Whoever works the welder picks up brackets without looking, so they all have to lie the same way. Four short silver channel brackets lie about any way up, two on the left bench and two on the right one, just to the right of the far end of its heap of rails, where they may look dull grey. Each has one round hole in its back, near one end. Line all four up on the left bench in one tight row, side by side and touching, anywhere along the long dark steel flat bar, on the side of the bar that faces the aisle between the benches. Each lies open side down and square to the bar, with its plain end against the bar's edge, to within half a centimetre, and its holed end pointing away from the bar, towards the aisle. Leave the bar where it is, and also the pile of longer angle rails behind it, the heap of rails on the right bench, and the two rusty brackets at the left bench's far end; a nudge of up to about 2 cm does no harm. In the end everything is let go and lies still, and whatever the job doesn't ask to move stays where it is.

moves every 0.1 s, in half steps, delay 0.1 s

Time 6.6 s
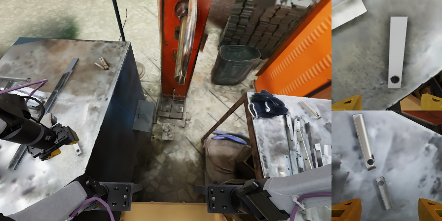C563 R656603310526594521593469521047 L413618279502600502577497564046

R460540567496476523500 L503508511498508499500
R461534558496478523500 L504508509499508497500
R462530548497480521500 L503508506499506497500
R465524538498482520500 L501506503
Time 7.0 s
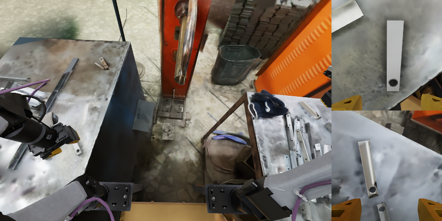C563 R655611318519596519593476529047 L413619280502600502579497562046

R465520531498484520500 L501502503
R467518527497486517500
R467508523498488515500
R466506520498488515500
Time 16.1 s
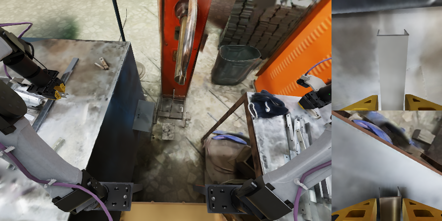C563 R649632324499599511592497538019 L386620332502600504514496599018

L497516521500494500500
L498516520
L497520517
L496526519
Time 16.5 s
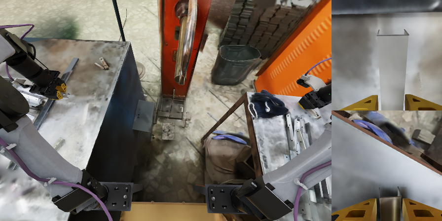C563 R649632324499599511592497538019 L386621332502600504511496599018

L497530517
L497536514
L499532513
L499528513
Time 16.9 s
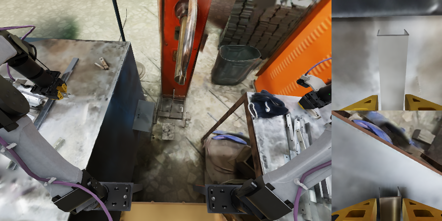C563 R649632324499599511592497538019 L386622333502600504511496599018

L499522513
L500520512
L500520512
L501520510
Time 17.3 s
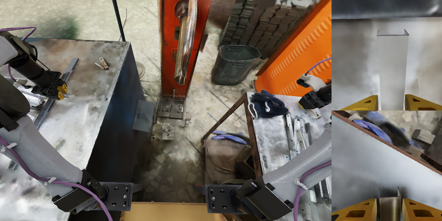C563 R649632324499599511592497538019 L385623333501600504511495599018

L500516509
L500506509
L496498507
L496494507
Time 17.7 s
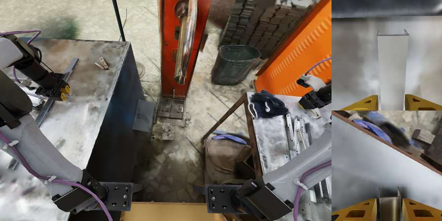C563 R649632324499599511592497538019 L386626334502600503511497599018

L497494505
L497494505
L497494505
L497494505
L499498502
hold
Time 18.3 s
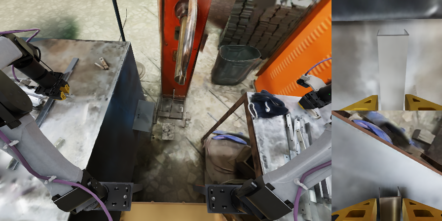C563 R649632324499599511592497538019 L385625335502600504511496599018

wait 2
L504510497
L504518497497500498500
L506526497
L507532495494500499500
L507528495
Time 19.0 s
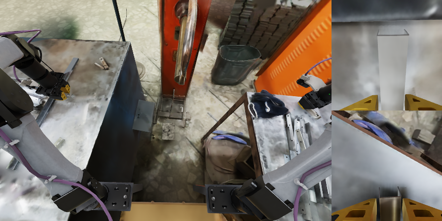C563 R649632324499599511592497538019 L386627335502600504511496599018

L507528492
L504530489494498499500
L501528487494498499500
L495524488494498499500
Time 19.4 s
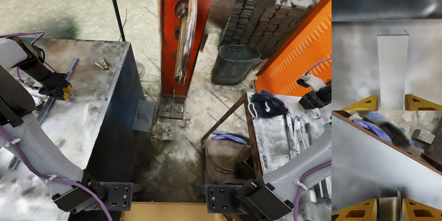C563 R649632324499599511592497538019 L386629336502600504511496599018

L491518488494498499500
L491514488
L492508489
L491504491
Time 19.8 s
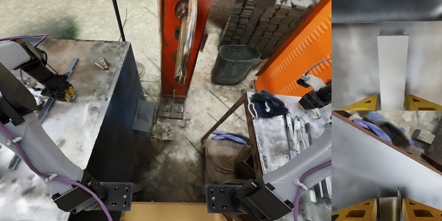C563 R649632324499599511592497538019 L386631336503600503511497599018

L491504491
L493504492
L495504493
L495504493
L495504493
L495502493
L497504494
L497502494
L499502493
L501502494
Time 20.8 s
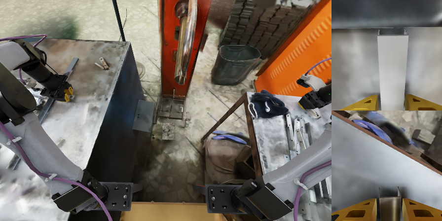C563 R649632324499599511592497538019 L385631336502600502511497599018

L503502495
L503502495
L503502495
L503502495
L503502495
L503502495
L503502495
L505502496
R502472501 L503502495498502499514
R500442500 L503502495498502499514
R486418504499502502500 L504502497500502500510
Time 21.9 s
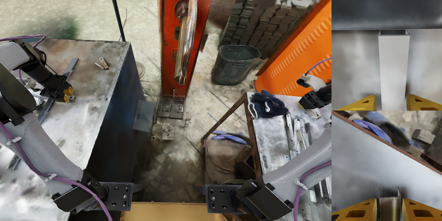C563 R649631324498599511592498538019 L385632335503600501510499599031

R474400510497506501500
R462404511496508503500 L500498504
R436418512492512502500 L500498504
R421428511489518503500 L500498504
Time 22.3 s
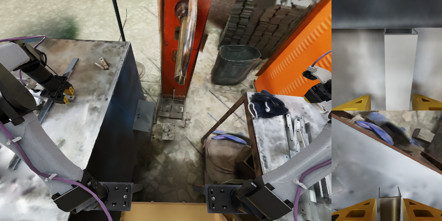C563 R645620326498600510594499535019 L385632335503600501510499599031

R413436509487522502500 L500498504
R435452502490518501500 L500498504
R434464495488520500500 L501494503
R429472488485524498500 L501488503
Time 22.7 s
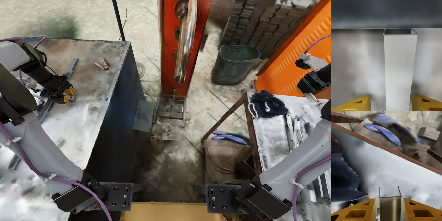C563 R633612330498600506596500529018 L385632335503600501511499599031

R416472486482526499500 L501484503
R434472491488520498500 L501484503
R432468490489522496500 L501476503
R430472482488526493500 L501468503
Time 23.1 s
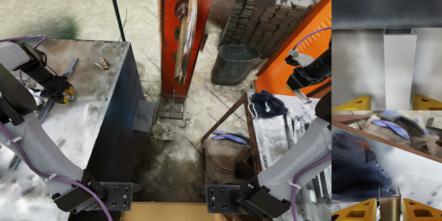C563 R621610330499600500598501521018 L385632335503600501511499599031

R420472476486528492500 L501462503
R438474479488522493500 L501460503
R436474483491522491500 L500442504
R435480477491526491500 L497424510505500503500
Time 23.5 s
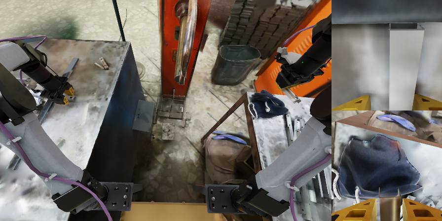C563 R609607329502600495599499511018 L386632333504600498511502599031

R421482470489528487500 L494406515509500505500
R443480480492522489500 L493416517509500505500
R440486485497524489500 L522426522510508510524
R438496484500528488500 L550430530513516514524
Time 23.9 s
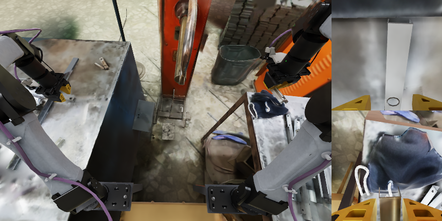C563 R597606327505599491600495502018 L386626334504600497511502599042

R427502480500532488500 L570428539515522518514
R444498494504524489500 L561430543518520517500
R445500499510524487500 L561436547523522517500
R446506495511528488500 L561448543526522519500
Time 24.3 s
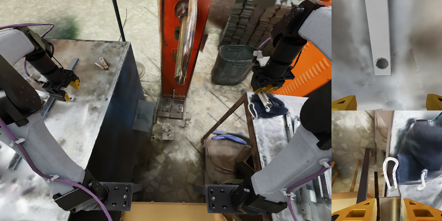C563 R585607323507599487599492491018 L398622336501600497523503597056

R435510489512532486500 L572452543525524521500
R448504499513526489500 L560450549528520520500
R447508500515524490500 L562448553533522518500
R447512496515528490500 L563452544533522518500
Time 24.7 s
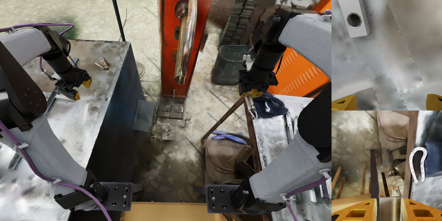C563 R574609320510599488597488480018 L409622338495600500535502594056

R437518486514530492500 L574454539533524518500
R448510494514524492500 L562450546532520516500
R447510496515522494500 L564452545535522515500
R448512494516522495500 L566456537537522516500
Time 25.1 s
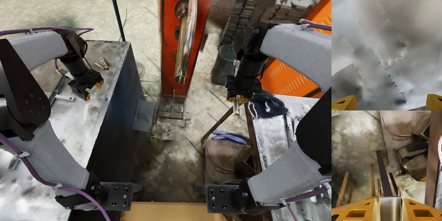C563 R564612316511599490594486470018 L421622338491599505546500589056

R439518487514524496500 L578458528537524516500
R449512492513518498500 L566454537536520513500
R453510499513516501500 L566452537538520510500
R455512498512516502500 L566456530540520511500
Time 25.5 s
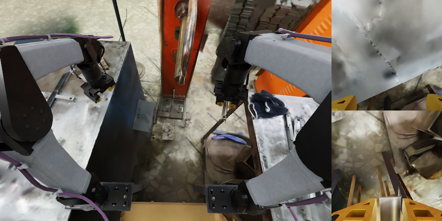C563 R555616313512599493592486463018 L433623336487598512557498582056

R449514492512514502500 L577460518540524511500
R456510496510512503500 L568456526537520507500
R460506498509508505500 L568456526541520504500
R464504503510508508500 L566460521543520505500
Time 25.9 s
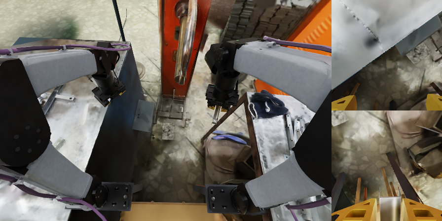C563 R549618311513599495590486458018 L443623332485597519567496574056

R460506498507508508500 L578464507543524505500
R464504498507504508500 L567458519540520502500
R476502503505504507500 L564458520542520498500
R487500502504504505500 L565460511542520498500
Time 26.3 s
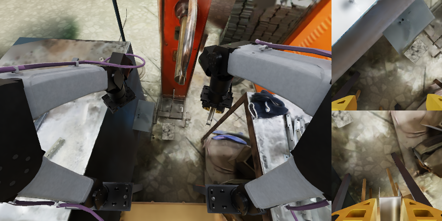C563 R545619310511599497589489456018 L453625326485595527576493565056

R493498505504502505500 L576466494544524499500
R494498503 L566460509540520497500
R494498503 L563460510540520495500
R494496503 L563462505541520493500
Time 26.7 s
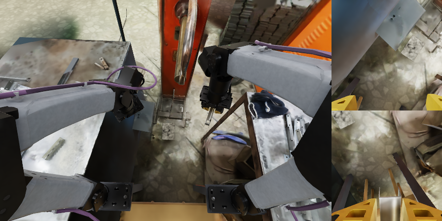C563 R545619310510599498589490455018 L461627318487593535584491554056

R495498502 L573468488540526495500
L583468482541532493500
L584464485542534491500
L577462493538530489500
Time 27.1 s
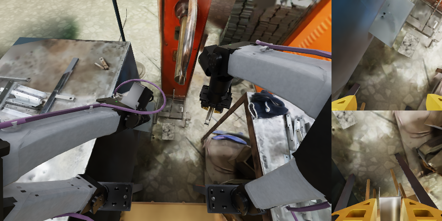C563 R544619310509600498589491455018 L470629308492590543592490538056

L587448507540530490500
L601438520542532491500
L596436526540528490500
L596432526537528491500
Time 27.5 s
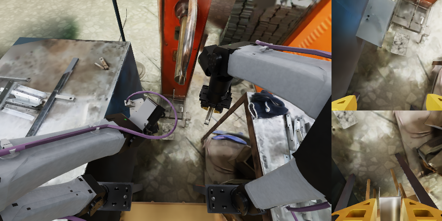C563 R544619310509600498589491455018 L481628304499586552597489519056

L598426525537528491500
L605424524537528491500
L616418521538528489500
L620414519537528486500
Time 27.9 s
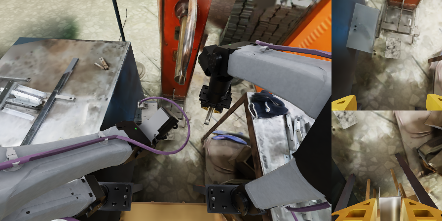C563 R544619310509600498589491455018 L491625301505581558600491503056

L621416513537528486500
L619418504536528485500
L618418497534528484500
L621416492534528484500
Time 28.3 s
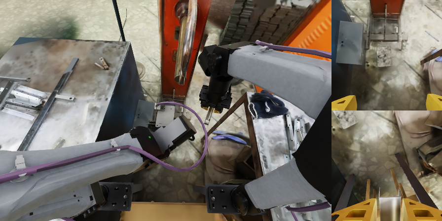C563 R544619310509600498589491455018 L504620298514575564599494485056

L598422500529518482500
L600422494528518479500
L600422485528520479500
L612420475528524479500
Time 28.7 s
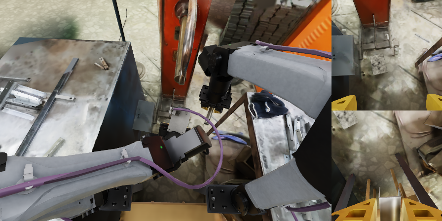C563 R544619310509600498589491455018 L513616293521571568596498473056

L598424484524518477500
L589426488523514476500
L582428488523512476500
L585430483520512477500
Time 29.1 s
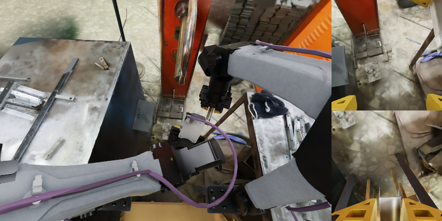C563 R544619310509600498589491455018 L521614289527566570593500463056

L582430484518512476500
L572432490516508475500
L563440503515506474500
L558448511512504475500
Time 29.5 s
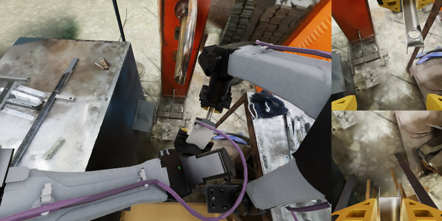C563 R544619310509600498589491455018 L526612286531564570591502458056

L557452516510502474500
L557454518509502475500
L557452520508502473500
L558452523508500473500
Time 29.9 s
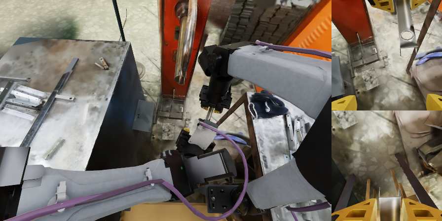C563 R544619310509600498589491455018 L528614286532563571590504456056

L555446521508500473500
L553446516507500472500
L551442512507502472500
L549444511507500472500
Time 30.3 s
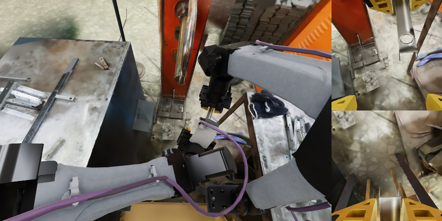C563 R544619310509600498589491455018 L529614287532563571590503457056

L547444510506500473500
L547444510506500473500
L541452509505500475500
L527466506504500481500
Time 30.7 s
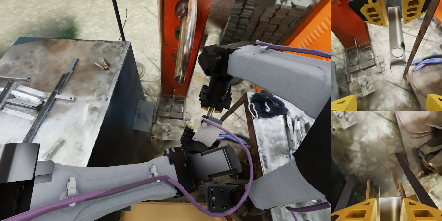C563 R544619310509600498589491455018 L533610289536559572590498456056

L512482502501500489500
L506488501
L504490500
L503492499
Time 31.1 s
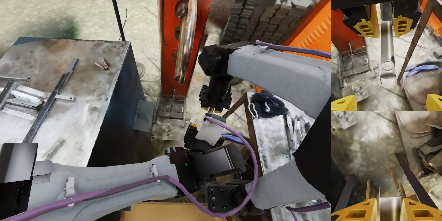C563 R544619310509600498589491455018 L534608289538557573590495456056

L500494500
hold
hold
hold
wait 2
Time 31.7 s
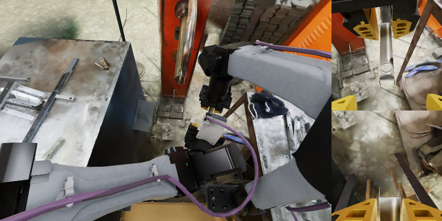C563 R544619310509600498589491455018 L535608289539556573590494456056

hold
hold
L503510515504500505500
L508516527508500507500
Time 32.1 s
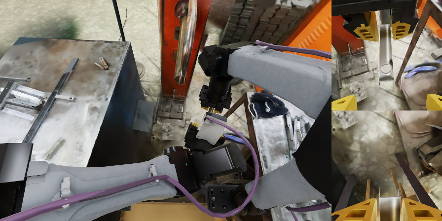C563 R544619310509600498589491455018 L535607289539556573590494457056

L510518528510500508500
L515526527509500509500
L514530524506502510500
L513528526507500508500
